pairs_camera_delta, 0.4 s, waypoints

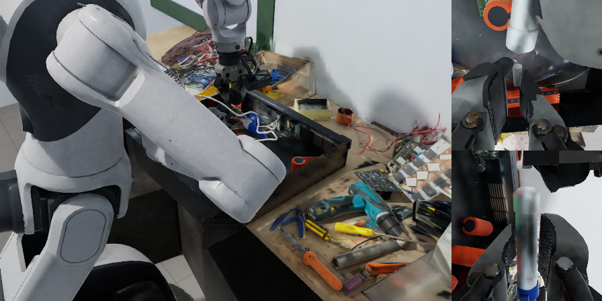R 30 -88 1123, 64 -23 73, 21 -86 -46, 18. L 14 -128 1170, 5 85 52, -83 32 -45, 5. Camera 764, -1 -81 -58

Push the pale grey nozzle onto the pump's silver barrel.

R: position x=+1 y=+0 z=+0 rotation rx=+0.0 ry=+0.0 rz=+0.0 grip=-18 | L: position x=+5 y=+5 z=-8 rotation rx=-1.0 ry=+0.3 rz=-0.4 grip=-5
